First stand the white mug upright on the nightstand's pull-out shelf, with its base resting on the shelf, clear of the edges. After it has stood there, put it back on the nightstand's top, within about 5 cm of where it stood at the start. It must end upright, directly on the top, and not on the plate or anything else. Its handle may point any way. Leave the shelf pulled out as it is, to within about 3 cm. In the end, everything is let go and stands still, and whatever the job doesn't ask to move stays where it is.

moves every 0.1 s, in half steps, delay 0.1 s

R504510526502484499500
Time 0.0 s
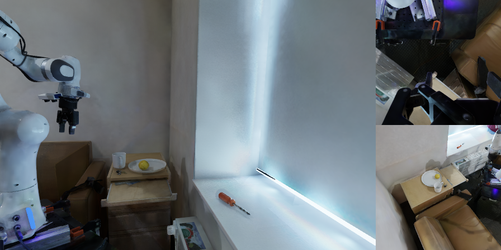C508 R362555497495599488420503559088e343459390

R507520553504470499500
R511528578504462499492
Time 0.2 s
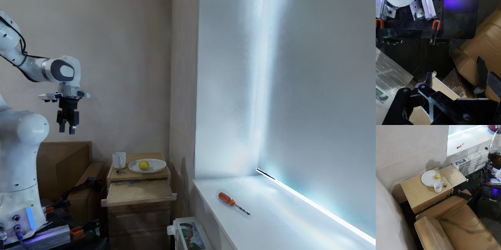C508 R362555498495599489418502557088e343459391

R511532593501460497492
R511532599499460498493
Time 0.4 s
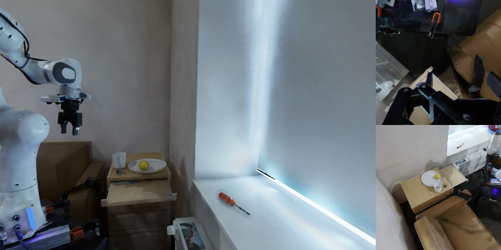C508 R363558504497599491412502548080e345456396

R509532606500462500500
R510532608500462500500
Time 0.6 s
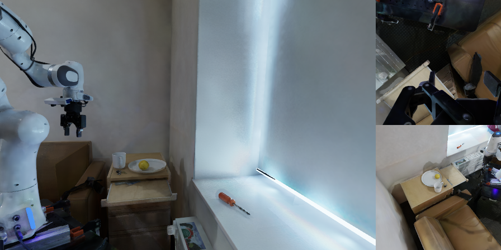C508 R364560509498600491409502541080e348455402

R510532608500462500500
R513532609500462500492
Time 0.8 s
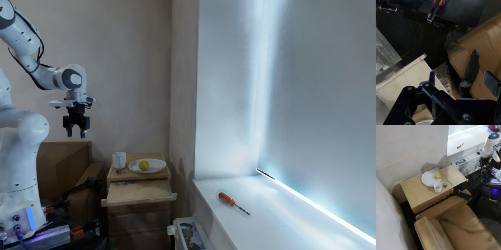C508 R365563517499600491405502531080e352452412

R513532609502462499492
R515532609502462499494
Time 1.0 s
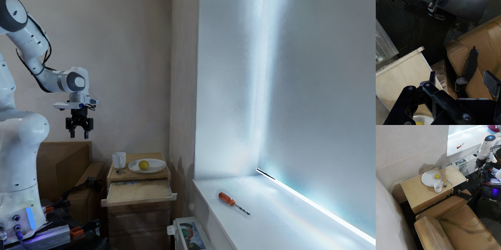C508 R365566524500600492403502522072e355452419

R515532611502462499500
R515532611502462499500
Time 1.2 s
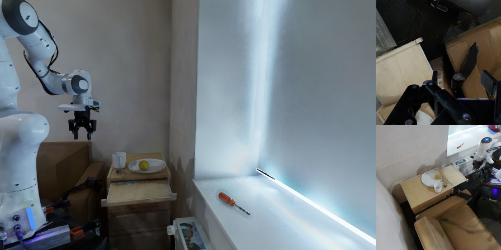C508 R366568531501600493401502513072e358452427

R515532611504464499500
R515532611504464499492
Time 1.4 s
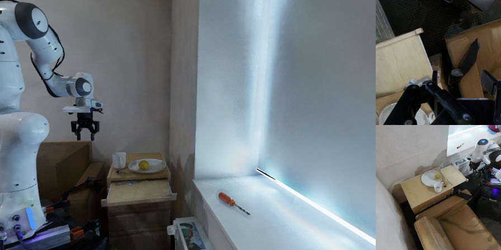C508 R367570536502600493400502507072e360452432

R516532613504464499492
R515530611504464499494
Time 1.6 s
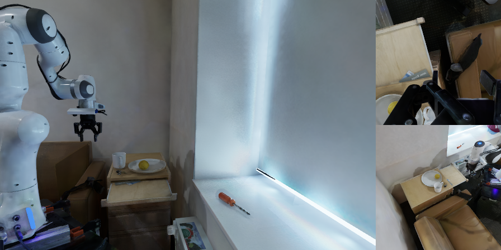C508 R368573543503600494400502498067e363454439

R516530613504462499500
R516532613504462499500
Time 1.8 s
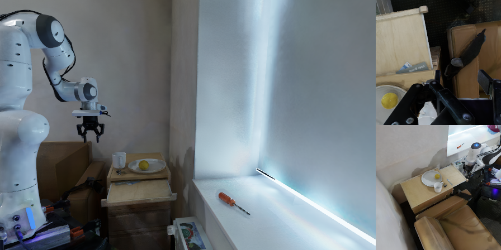C508 R369576551504600496401503487065e366456447

R516532613504462501500
R514532613504464501492
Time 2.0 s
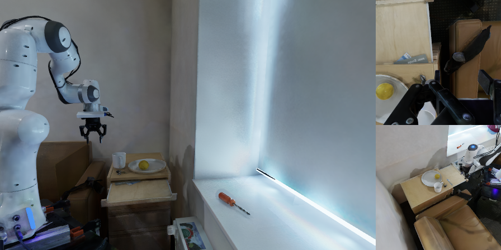C508 R370578558504600497402504478065e369459453

R514532613504464501492
R514530613504464499493
